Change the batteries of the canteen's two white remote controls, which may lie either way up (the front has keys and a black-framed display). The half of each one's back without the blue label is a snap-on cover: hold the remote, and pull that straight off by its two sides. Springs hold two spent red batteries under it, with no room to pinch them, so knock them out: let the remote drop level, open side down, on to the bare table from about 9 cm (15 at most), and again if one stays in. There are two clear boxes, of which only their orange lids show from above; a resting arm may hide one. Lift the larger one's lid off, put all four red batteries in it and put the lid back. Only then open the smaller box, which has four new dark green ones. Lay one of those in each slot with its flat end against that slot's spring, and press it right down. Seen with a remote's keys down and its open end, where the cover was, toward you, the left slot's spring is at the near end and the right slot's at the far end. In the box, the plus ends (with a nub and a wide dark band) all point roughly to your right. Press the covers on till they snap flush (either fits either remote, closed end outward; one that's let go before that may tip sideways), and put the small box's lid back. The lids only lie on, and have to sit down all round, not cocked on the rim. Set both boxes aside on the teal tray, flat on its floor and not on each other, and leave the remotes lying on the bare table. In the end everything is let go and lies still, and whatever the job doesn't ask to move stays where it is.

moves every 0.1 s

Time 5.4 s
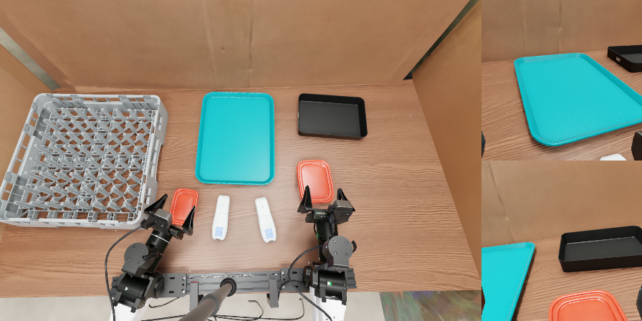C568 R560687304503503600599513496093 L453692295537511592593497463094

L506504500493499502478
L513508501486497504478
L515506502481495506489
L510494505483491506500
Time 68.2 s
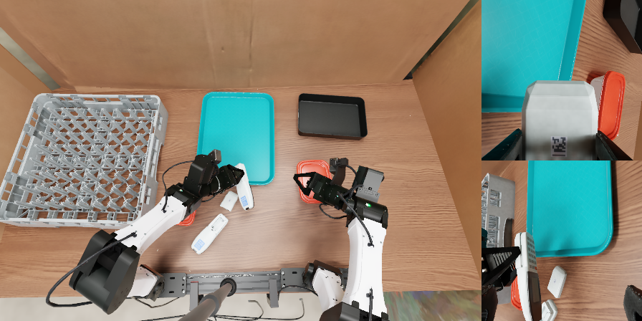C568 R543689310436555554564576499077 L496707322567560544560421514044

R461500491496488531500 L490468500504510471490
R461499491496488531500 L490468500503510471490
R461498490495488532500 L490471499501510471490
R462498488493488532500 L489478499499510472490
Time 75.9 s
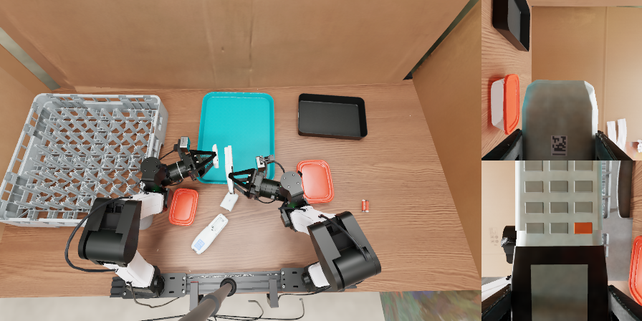C568 R489691312403503526503600499053 L478691331592500539500400500044

R499503497 L490505496
R499503497 L490504496
R499504497 L492504496
R499504497 L495504496
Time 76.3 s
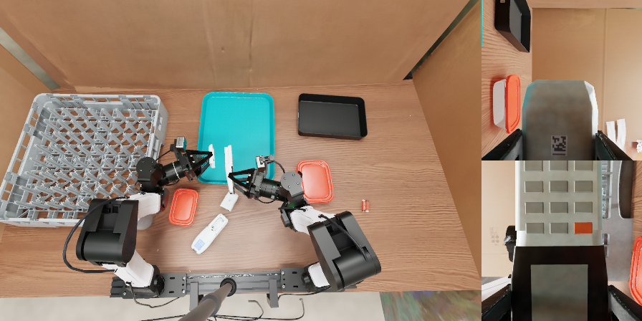C568 R489691312403503526503600499053 L476691331592500540500400500044

R499503497 L497504496
R500502498 L498504496
L498504497
L498504497
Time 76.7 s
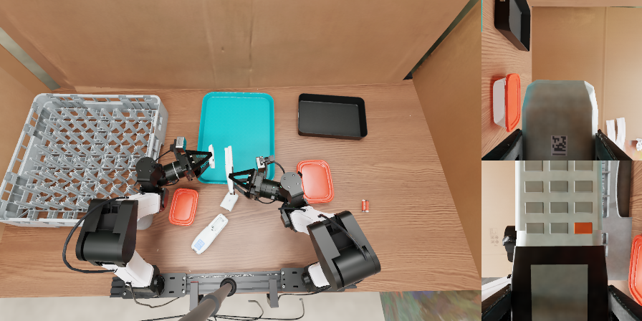C568 R489692311403504526503600498053 L475691330592500539500400500044

L498505497
L499504498
L500503498
L500502499
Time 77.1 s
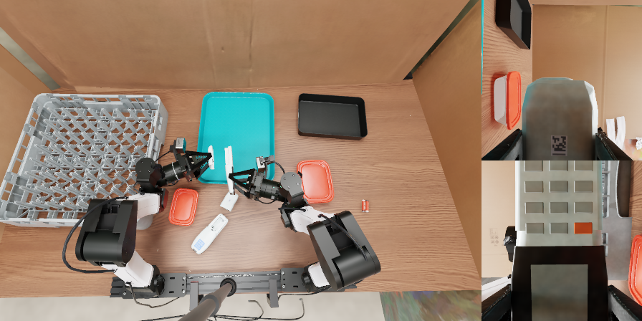C568 R489692311403504526503600498053 L475691329592500538500400500044

L500502500
hold
hold
hold
R515502498502505495490 L508504496503503506490
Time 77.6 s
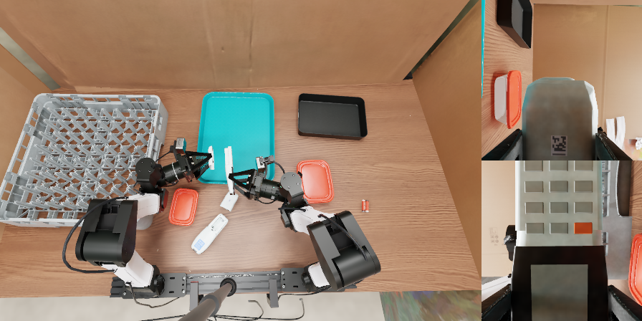C568 R489692311403504525503600498053 L475692329592501538500400501044

R529504496504511491490 L516507491506507512490
R529496497509510492490 L517499491512507511490
R531487500516512490490 L522490492522510513490
R536492499515514487490 L526492493523512516490
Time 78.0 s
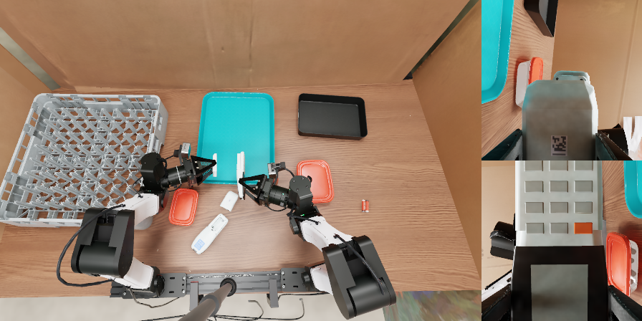C568 R499696308408516535514599492053 L479698325594515531513401509044

R530493499515512489490 L522491496522510513490
R531490501517512488490 L521489499527510514490
R536496500514513486490 L522494498524510516490
R531496500513511489490 L520494500522509514490
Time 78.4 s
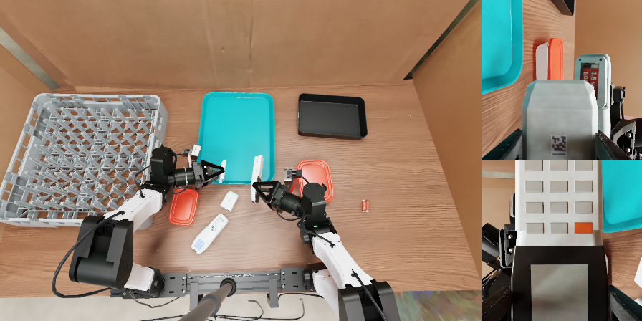C568 R510697306415524548525597496053 L484700320594527522528404498044

R531493501516511487490 L522492502525509514490
R536498498513512485490 L523495501523510516490
R530498499512511487490 L520495501520508513490
R532494501515511486490 L521494502522509514490
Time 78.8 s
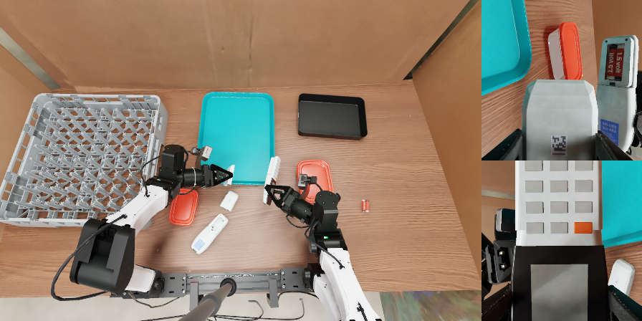C568 R520697305425529559536593500053 L490702317591538516540410485044

R536498498512512484490 L522496500521510516490
R531499499510510487490 L520495501518509513490
R532496499512509485490 L520495502520509514490
R536500497509510484490 L521497501519509516490
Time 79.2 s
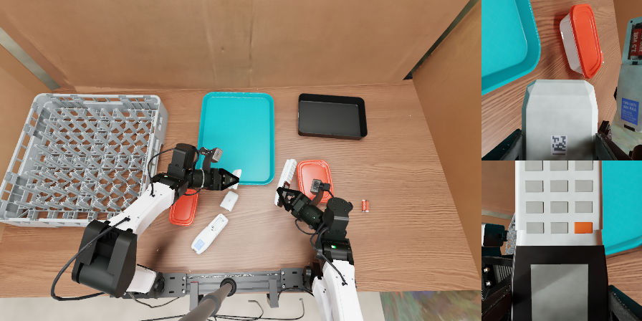C568 R531699303437534569546589498053 L494704314586550511551418473044

R531497497509508485490 L520496501517509513490
R531494497509506483490 L520495503518509513490
R535495496506505482490 L520498502517509515490
R532489498507504483490 L520498501516509513490
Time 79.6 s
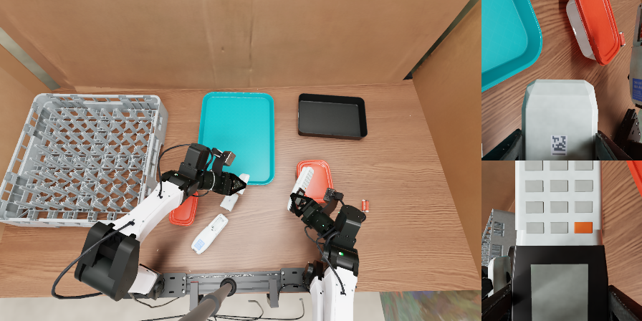C568 R543704300450544575556582488053 L500705311579561508559430460044

R533479501509501480490 L521500501516509514490
R536480499507499479490 L520503501515509515490
R535482500507499479490 L520504501514508514490
R536484500506498478490 L521507502513508515490
